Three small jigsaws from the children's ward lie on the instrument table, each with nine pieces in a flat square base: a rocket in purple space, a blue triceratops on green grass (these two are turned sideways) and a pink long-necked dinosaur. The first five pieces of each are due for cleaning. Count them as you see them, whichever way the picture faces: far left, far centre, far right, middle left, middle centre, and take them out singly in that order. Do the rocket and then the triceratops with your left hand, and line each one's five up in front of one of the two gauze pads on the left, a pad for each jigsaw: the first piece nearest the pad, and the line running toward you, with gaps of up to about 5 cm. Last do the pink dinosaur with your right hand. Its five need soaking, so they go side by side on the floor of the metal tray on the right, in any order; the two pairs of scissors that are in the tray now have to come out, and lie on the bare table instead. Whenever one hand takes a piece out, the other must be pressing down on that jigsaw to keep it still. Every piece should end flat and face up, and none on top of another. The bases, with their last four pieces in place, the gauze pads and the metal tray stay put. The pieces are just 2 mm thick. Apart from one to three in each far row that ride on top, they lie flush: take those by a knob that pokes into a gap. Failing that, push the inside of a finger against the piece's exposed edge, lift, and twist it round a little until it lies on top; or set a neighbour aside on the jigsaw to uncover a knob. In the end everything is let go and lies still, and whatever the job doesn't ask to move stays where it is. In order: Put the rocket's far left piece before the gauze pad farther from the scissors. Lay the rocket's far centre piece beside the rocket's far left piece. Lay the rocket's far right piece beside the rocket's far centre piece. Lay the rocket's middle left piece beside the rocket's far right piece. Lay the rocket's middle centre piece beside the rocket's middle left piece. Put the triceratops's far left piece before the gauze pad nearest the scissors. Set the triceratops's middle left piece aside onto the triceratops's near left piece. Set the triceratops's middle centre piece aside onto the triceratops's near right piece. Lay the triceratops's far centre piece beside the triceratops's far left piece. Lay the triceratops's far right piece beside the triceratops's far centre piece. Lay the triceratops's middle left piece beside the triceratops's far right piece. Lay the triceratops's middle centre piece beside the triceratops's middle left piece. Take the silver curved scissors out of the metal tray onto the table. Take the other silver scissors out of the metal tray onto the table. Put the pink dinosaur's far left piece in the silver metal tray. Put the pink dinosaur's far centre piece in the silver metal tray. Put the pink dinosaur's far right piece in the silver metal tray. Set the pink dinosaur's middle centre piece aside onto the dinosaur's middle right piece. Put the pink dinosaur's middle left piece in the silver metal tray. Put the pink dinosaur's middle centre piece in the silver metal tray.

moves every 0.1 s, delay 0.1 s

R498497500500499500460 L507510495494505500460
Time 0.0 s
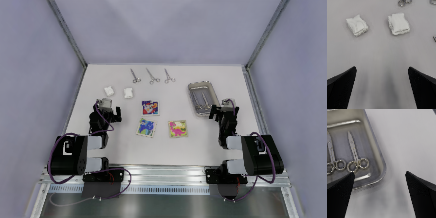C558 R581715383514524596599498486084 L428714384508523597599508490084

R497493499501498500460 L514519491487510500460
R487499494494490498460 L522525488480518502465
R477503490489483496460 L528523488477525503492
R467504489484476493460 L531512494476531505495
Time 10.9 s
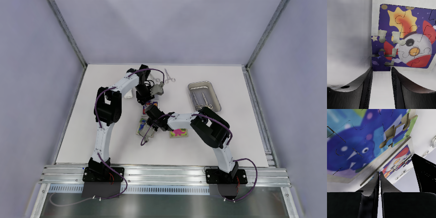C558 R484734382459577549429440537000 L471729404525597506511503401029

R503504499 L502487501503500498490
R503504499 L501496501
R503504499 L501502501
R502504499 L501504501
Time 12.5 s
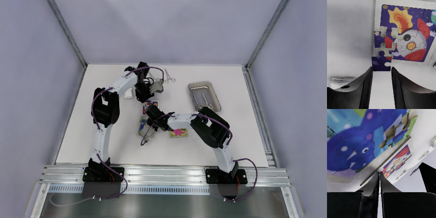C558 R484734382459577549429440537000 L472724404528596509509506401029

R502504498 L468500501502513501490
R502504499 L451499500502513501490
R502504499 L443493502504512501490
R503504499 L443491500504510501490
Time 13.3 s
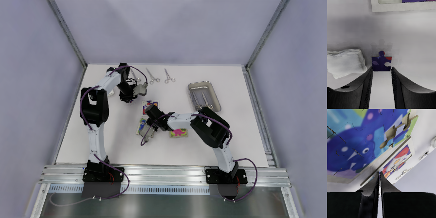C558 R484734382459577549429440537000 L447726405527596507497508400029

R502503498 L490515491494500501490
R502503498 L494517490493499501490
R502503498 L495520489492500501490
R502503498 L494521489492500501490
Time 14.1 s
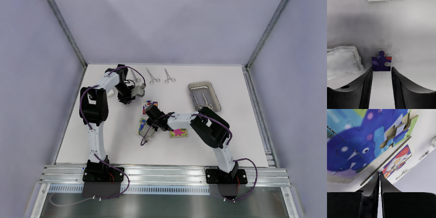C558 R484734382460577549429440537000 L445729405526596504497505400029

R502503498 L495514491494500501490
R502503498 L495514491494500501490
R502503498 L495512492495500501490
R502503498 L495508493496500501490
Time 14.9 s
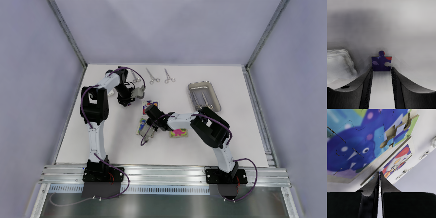C558 R484734382460577549429440537000 L444732403526597500497501400029

R502503498 L499499499
R501503498
R501503498
R501503498
R501503498
R501503498
R501503497
R501503498
R501503497
R501503498
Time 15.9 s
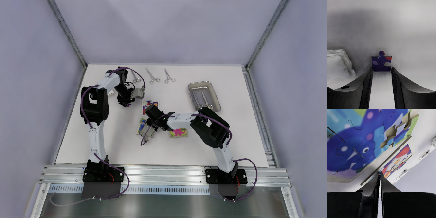C558 R484734382460578549429440538000 L444732402525597499496500400029

R501503497 L500499502
R501503498 L500499503
R501503497 L500499503
R501503498 L500499503
R501503497 L500499501500500500514
R501503498 L500499499499500500510
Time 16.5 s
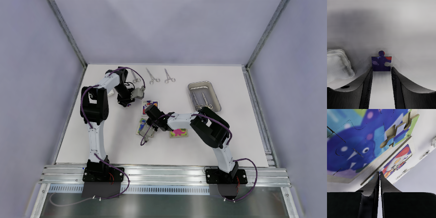C558 R484734382460578549429440538000 L444732402525597498496499400029

R501503497 L500493501502500500508
R501503497 L501487506505500499500
R501503497 L501481508507500499500
R501503497 L501475509508500499500
R500503497 L501469510510500499500
R501503497 L502464511512500499500
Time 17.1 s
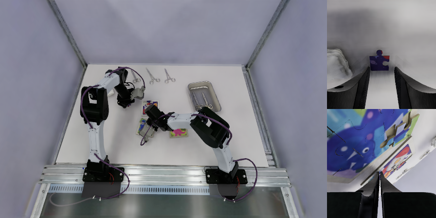C558 R484734382460577549429440538000 L444732401525597498496498400038

R501503497 L509456512513498495500
R501503498 L517453513514495492500
R501503497 L535454514513492486500
R501503497 L553456517512490481500
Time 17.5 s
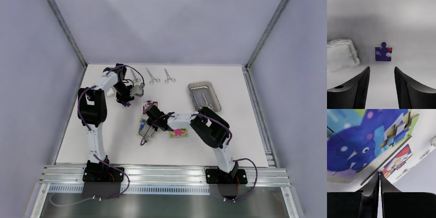C558 R484734382460577549430440538000 L444725403527596504499505400038

R500503497 L572463518511490477500
R500503497 L586467521510492474500
R500503497 L586475519509494476500
R500503497 L580481518508495478500
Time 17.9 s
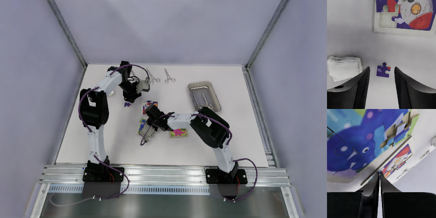C558 R484734382460577549430440538000 L459720404539592510510507401038

R501503497 L562497514505497485500
R501503497 L547512509501500490500
R501503497 L530521505499502494500
R500503497 L519524503498503497500
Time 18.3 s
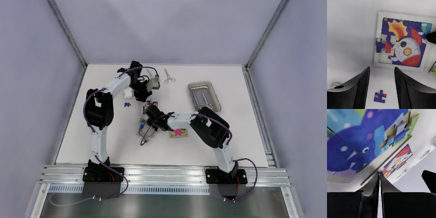C558 R484734382460577549430440538000 L475723404547588510513504401038

R500503497 L514511505501503497500
R500503497 L514501506503503496500
R500503497 L514495508504502495500
R500503497 L513494508504502495500
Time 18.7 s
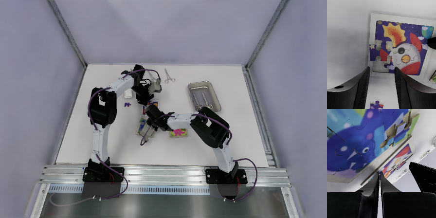C558 R484734382461577549430440538000 L476727403546588507513501401038

R500503497 L513494508505502495500
R500503497 L514494508505502495500
R500503497 L512494508504502496500
R500503497 L509495506503502497500
R500503497 L507496503502501498500
R500503497 L504498502
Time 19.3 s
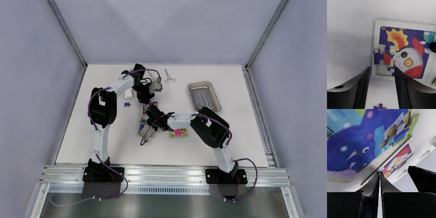C558 R484734382461577549430440538000 L478725405550586509512504401038

R500503497
R500503497
R500503497
R500503497
R500503497
R500503496
R500503496
R500503496
R500503497
R500503497
R500503497
R500503497
R500503496 L499505498498500501500
R500503496 L499510498497499501500
R500503496 L499513498496500501500
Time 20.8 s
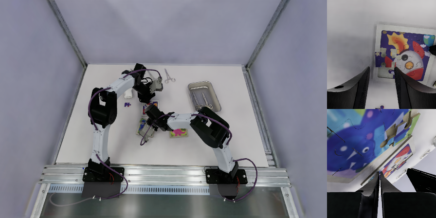C558 R484734382461577550430440538000 L479726405550586510511504401038

R500503497 L499514498496500501500
R500503497 L499511498497500501500
R500503496 L500507498
R500503496 L500504499
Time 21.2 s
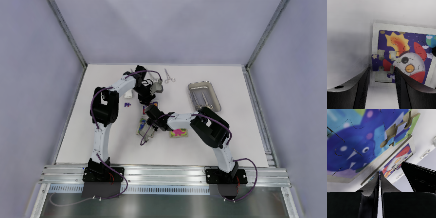C558 R484734382461577550430440538000 L479730404549587506511501401038

R500503496 L500503499499500501500
R500503497 L500503499
R500503496 L500503499
R500503496 L499502499
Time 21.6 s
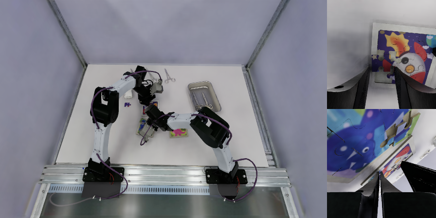C558 R484734382461577550430440538000 L478730404549587506511501401038

R499503496 L499502499
R500503496 L499502499
R500503496 L499502499
R500503496 L499502499
R500503496
R500503496
R500503496
R500503497
R500503497
R500503497
R500503496 L499501500499500500481
R499503496498498500500 L499501499499500500481
R499503496498498500500 L499501498499500500485
